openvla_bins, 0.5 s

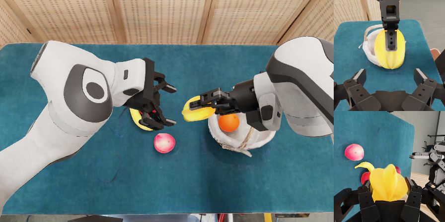R 90 -6 625, -80 22 56, -60 -25 -76, 54. L 15 -12 618, 73 25 64, -2 94 -34, 85. Camera 884, 2 -36 -93

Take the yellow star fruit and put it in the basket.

205 118 118 177 127 51 43 42 110 166 151 121 206 254
